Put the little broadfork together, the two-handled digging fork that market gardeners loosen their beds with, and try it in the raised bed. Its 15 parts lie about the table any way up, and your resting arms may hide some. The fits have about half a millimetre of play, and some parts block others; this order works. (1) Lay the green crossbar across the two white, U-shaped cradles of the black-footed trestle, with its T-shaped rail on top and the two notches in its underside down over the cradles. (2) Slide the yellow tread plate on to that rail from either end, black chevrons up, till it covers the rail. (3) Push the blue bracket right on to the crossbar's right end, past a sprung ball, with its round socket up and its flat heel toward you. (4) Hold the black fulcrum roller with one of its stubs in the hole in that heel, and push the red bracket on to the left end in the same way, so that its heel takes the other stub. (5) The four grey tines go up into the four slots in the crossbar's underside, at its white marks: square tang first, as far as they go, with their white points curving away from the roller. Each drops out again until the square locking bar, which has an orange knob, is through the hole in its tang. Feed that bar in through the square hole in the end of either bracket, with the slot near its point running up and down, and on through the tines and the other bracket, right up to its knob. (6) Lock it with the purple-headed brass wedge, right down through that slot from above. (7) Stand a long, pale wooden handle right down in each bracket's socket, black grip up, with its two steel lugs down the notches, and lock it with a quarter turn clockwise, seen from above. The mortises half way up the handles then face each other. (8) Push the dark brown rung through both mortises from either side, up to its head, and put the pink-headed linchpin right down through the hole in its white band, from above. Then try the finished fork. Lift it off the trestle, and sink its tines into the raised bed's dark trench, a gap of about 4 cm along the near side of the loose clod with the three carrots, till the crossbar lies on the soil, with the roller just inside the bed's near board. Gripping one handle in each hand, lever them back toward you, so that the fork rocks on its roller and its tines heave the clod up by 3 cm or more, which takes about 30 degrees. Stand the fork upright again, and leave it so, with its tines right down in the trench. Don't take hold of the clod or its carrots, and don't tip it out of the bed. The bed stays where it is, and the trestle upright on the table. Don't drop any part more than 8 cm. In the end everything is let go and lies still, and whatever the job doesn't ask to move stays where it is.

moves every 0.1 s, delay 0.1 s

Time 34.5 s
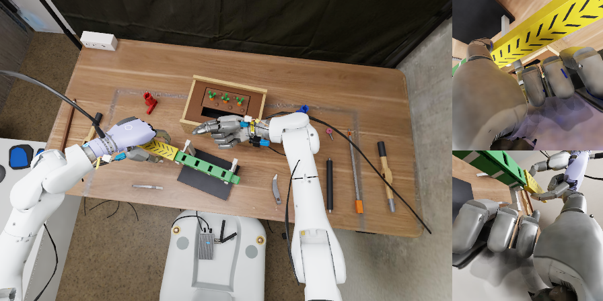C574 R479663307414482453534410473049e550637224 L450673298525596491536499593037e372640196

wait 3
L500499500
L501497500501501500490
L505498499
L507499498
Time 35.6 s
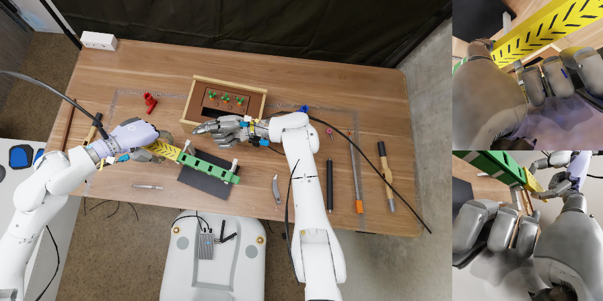C574 R479663307413482453533410473049e550637224 L453673297525597492537498593037e373641196

L507500497
L506500497
L503500498
hold
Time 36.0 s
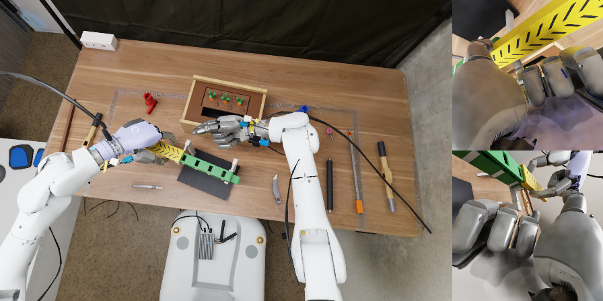C574 R479663307413482453533410473049e550637224 L455672296525597492537498593037e373641196

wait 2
L510500496
L519500492
L525500489
L525500489
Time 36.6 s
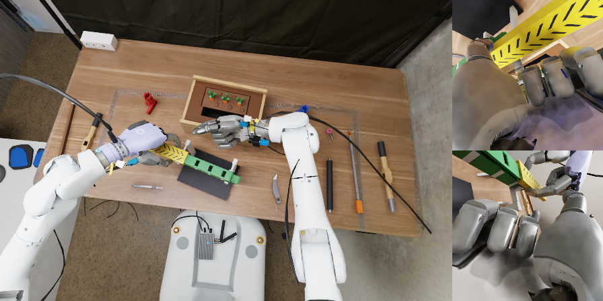C574 R479663307413482453533410473049e550637224 L459673295525597492537498593037e374643196

L525500489
L525500489
L525500490
L526500489
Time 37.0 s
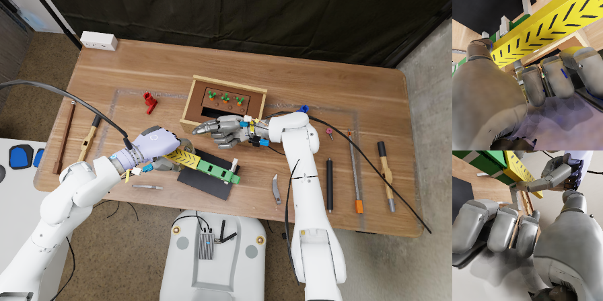C574 R479663307413482453533410473049e550637224 L469673291525596492536498593037e377646196

L525500489
L525500489
L525500490
L525500490
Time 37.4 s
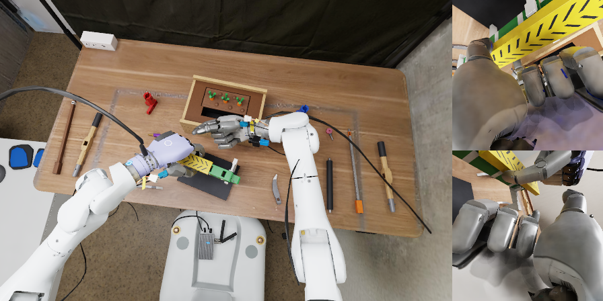C574 R479663307413482453533410473049e550637224 L478673287525596492536498593037e381649197

L516500493
L514500494
L514500495
L515500493
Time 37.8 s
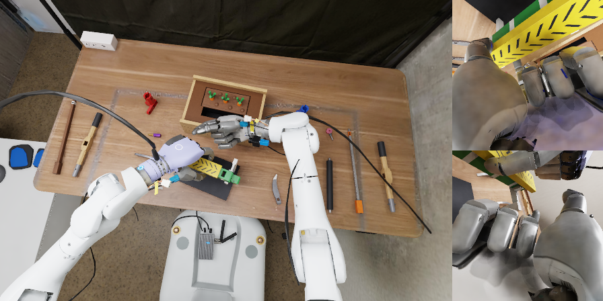C574 R479663307413482453533410473049e550637224 L485673284525596492537498593037e384651198

L509500496
L507500497
L507500497
L509500497
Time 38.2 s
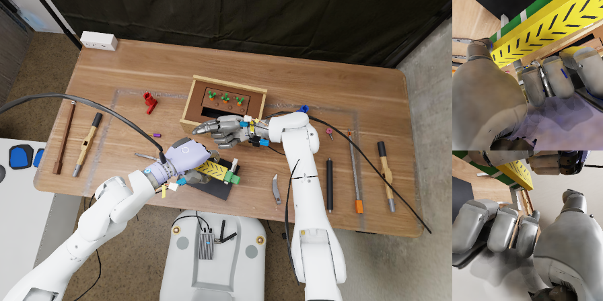C574 R479663307413482453533410473049e550637224 L489673282525596492537498593037e386652198

L508500497
L507500497
L507500497
L506500498
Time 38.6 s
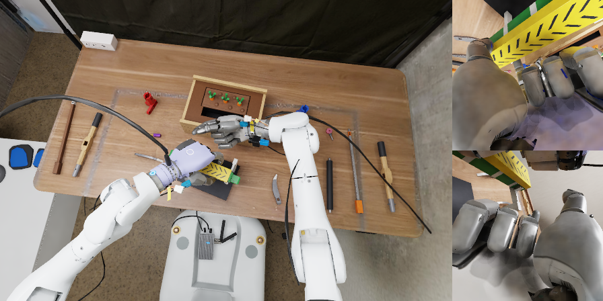C574 R479663307413482453533410473049e550637224 L492673281525596492537498593037e388653199

L503500499
hold
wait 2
L500500500500500501517
L500500500500500501517
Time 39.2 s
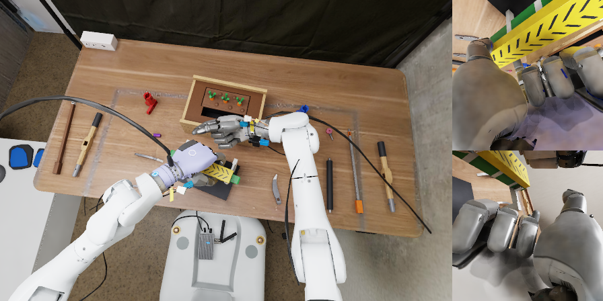C574 R479663307413482453533410473049e550637224 L493673281525596492537498593037e388653199

L500500500500500500515
hold
hold
hold
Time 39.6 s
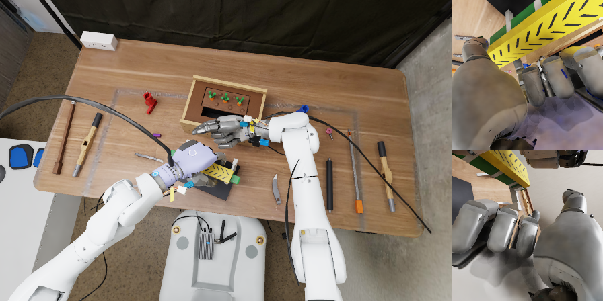C574 R479663307413482453533410473049e550637224 L493673281525597492537498593049e388653199

hold
L498492501
L496483502
L494477503
L493476504
Re510498499 L494477504
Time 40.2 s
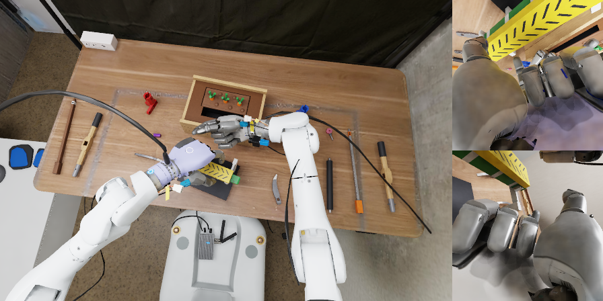C574 R479663307413482453533410473049e550637224 L491667281525596491537499593049e388652201

Re511498499 L494476504
R517512510508501491494 L496485502
R530516520515503485494 L498494502
R547517530520503478500
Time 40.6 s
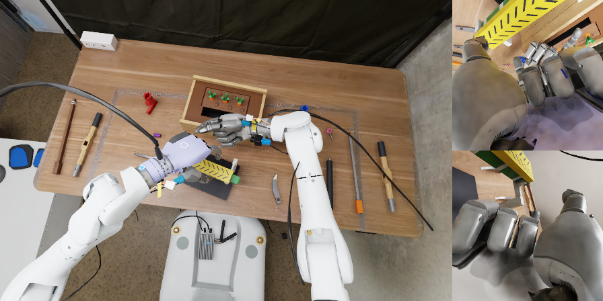C574 R483666310412491454527410466047e554635225 L490660282525596492537498593049e387650204

R554517532522501475500
R559513533523498472500
R560512531521497471500e523479505
R560508530520496471500
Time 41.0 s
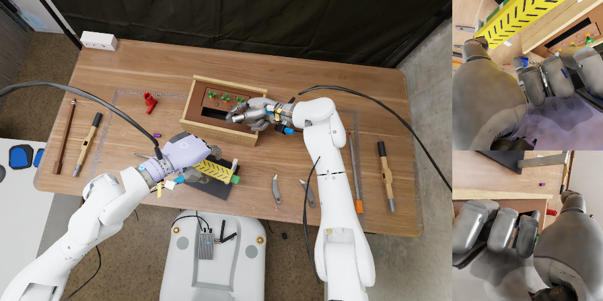C574 R506673323417537459495421439045e562630225 L490660282525597492537498593049e387650204

R562509528519495470500
R562506528519493469500
R563505528519492467500
R563504527519489465500
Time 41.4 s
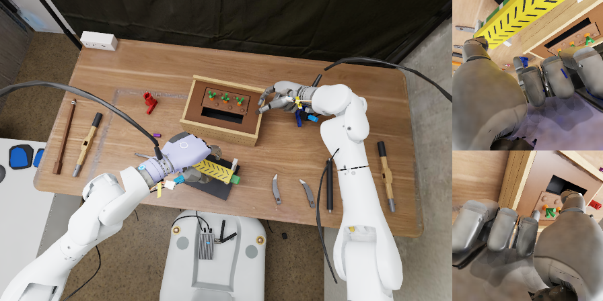C574 R532676335446579470471450419045e569622226 L490660282525597492537498593049e387650204

R561505526518486463500
R554511522516483462500
R549517518515480462500
R539531507511477463500
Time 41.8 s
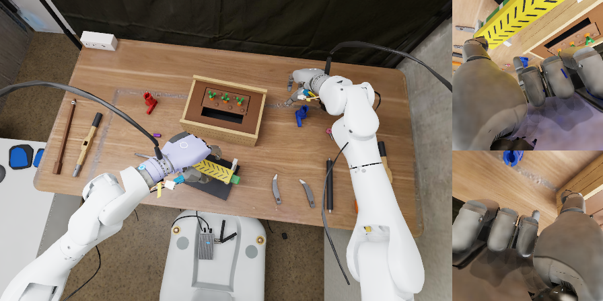C574 R557679346501599490474490404045e573617227 L490660282525597492537498593049e387650204

R534542498506475464500
R523543491502479473500
R518538487499484481500
R512522491499492490500
